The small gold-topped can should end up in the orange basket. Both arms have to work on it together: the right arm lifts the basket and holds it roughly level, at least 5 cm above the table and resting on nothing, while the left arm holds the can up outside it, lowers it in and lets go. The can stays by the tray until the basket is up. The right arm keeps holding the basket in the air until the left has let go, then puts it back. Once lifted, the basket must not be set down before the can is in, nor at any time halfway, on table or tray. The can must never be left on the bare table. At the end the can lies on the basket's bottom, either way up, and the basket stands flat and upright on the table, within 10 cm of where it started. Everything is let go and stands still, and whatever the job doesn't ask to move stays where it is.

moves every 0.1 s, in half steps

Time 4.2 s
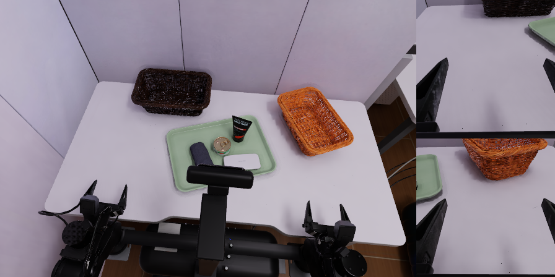C558 R593686310510500600600500490094 L429689325511504599599504489093

R500490506492500501460 L500472504490500503486
R503482512482502501460 L501444510478500503486
R501476520474500502470 L503428522472500506492
R502480526472500502489 L504432532468500506500
R503492522478500501500 L502458526476498504500
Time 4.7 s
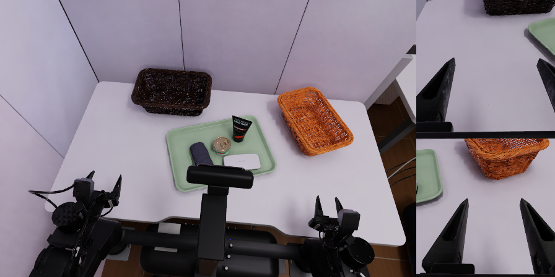C558 R593681313510512599600500490051 L429675328511520597599505488080

R504494526478502501500 L506460536478500505500
R500490532476500502500 L507458544474500506500
R506492528480504501500 L507460540478500503500
R504498532478502501500 L507470548476500504500
R504498538476500502500 L510472555474500506500
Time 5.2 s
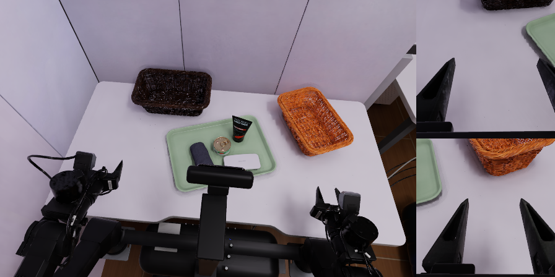C558 R594678320509526596600499491051 L431666337510537592599506487080

R504496534478502501500 L505472554480498505500
R506502536478504505500 L525482552479514509500
R503504540479504511500 L538484554477522514500
R504504532485504509500 L527486544485514509500
R506508524487508515500 L535496540487520509500
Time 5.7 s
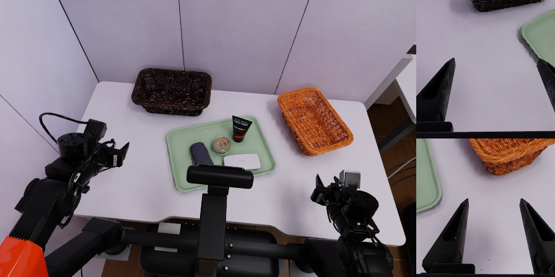C558 R594676328509539592599504488051 L436661348516551585596511475080

R507508518489514523500 L544498537487530513500
R507506522490516525500 L555494545487534513500
R507508522490516525500 L557502546483534513500
R507508522490516527500 L561506544485536513500
R507508520492518527500 L561508546485536513500
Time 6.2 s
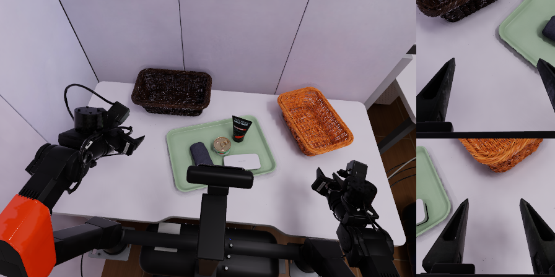C558 R595677332511546588593526475051 L449659356534561572583517447080

R509510521492518525500 L565512542485536511500
R509510521490516525500 L565514544487536509500
R509510521490518525500 L567520542487538509500
R509510521492520525500 L567522540487538509500
R507514522492518525500 L571528538489538509500
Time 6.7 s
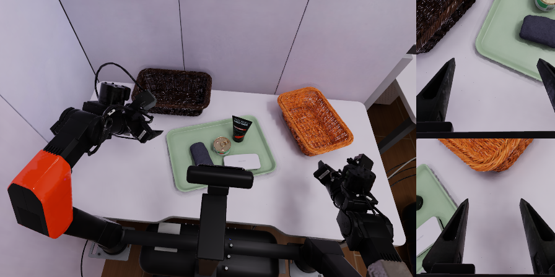C558 R597678337513554583580544459051 L465661365549570552560517422080

R510514523490518525500 L572532535488538507500
R510514523489518523500 L572536529488538505500
R509514521491520523500 L572538529488536505500
R507512514493512514500 L547530519492522505500
R507512514493512512500 L547532517492524503500
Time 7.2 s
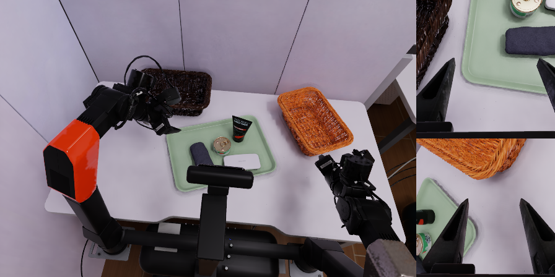C558 R598680342513560579565555448051 L479667370559574532535512407080

R509512515493516518500 L557534514492532503500
R507512512493512514500 L547528515494522500500
R509512513493514514500 L549540513492522503500
R509514515493518518500 L557542508492530501500
R509512513495512514500 L549532507494524498500
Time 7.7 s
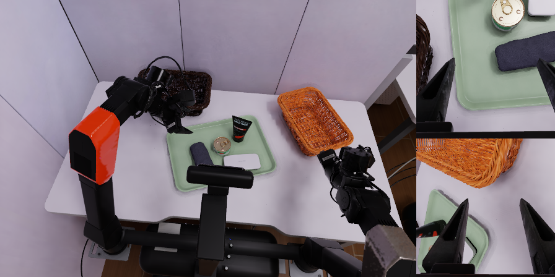C558 R599682346513565575550561439051 L491672372565575515513509401080

R509514513493512514500 L549546507492524501500
R509514515493518516500 L556548502492530499500
R507512514495514512500 L550538501494524498500
R507514512493512512500 L546548501492522501500
R509512511495514514500 L544546497494524498500
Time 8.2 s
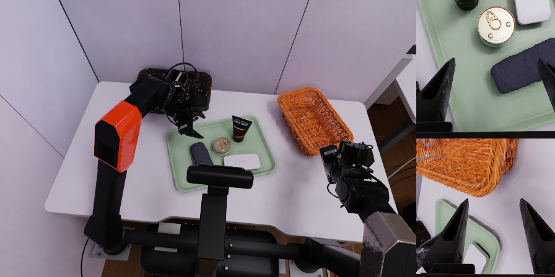C558 R601683349513569571535564432051 L502681372567574498492504400080

R509514511495514512500 L546542497494522496500
R507512508495510508500 L532536498494514498500
R504508506496508506500 L524530496496512498500
R504506506496506506500 L520524495498512498500
R504508504496506506500 L520520495498510498500
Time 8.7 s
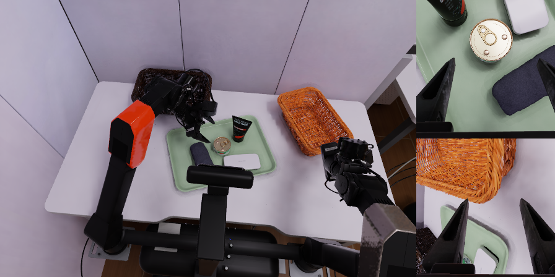C558 R601685351513571569526565428051 L508687372569572488481502402080

R506508504498506506500 L518518495498508498500
R506508502498506504500 L516518495498508500500
R506506502496506504500 L514516497498508500500
R504506502496504504500 L514514497498508498500
R504506502498504504500 L514518497498506498500
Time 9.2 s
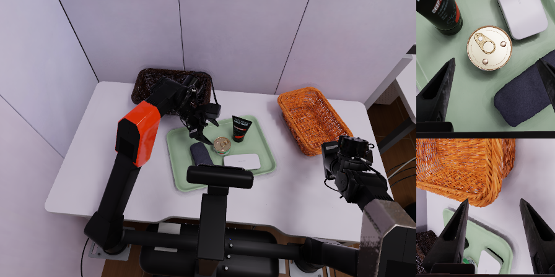C558 R602686352513572568521565427051 L511689371569570482475500403080

R504506500 L510514497
R504506500 L506508498
R504504500 L504504498
R504504498 L502504498
R502504498
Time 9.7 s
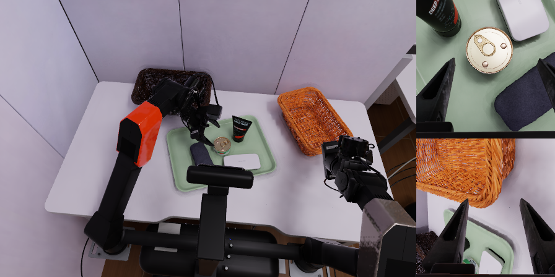C558 R602686352513572568521565427051 L512691371569570481474500403080

R502502498
hold
R502504498
R504504498
R502504498
R502502498
R502502498
R502504498
R504504498
R515520517500502494500 L512528501502496506500
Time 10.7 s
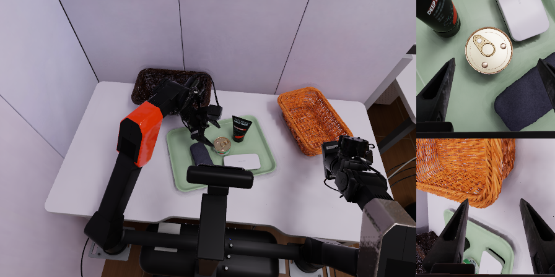C558 R602686353513572569521566428051 L513692371569571482474500403080

R526536536499504486500 L524556500503492512500
R524542529495504488500 L520550495501496510500
R514552529493502492500 L519552491500498506500
R510556535498502494500 L520562497500496506500
R508552530 L514554495500496506500
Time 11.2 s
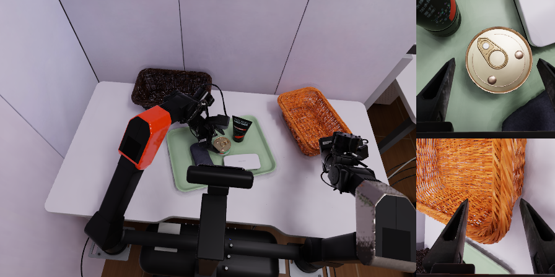C558 R606694362520569569524565428051 L518704370565575486478501402080

R505542514492500499460 L510532493
R505524508496500498460 L504518498
R502512504498500500463 L502510502500500500460
R502506502500500500480 L500506502500500500460
R502506498498500500481 L498504500498500502460
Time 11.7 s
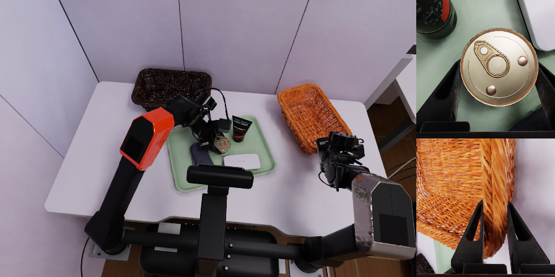C558 R607697363521570568524564427020 L519707370565575486478501402065

R502504498498500500481 L498504500498498502460
R502504498498500500481 L498504500498498502460
R500504498 L500502502500500500460
R500490498 L498500500
R502474498 L498498500
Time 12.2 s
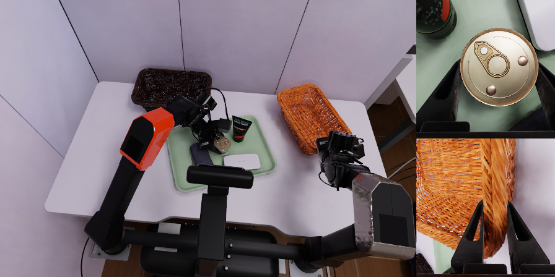C558 R607697363521572567525562426020 L519707370565575486478501402065

R502448498
R502422502
R503418510510502499490
R503426508510500499490
R502440504
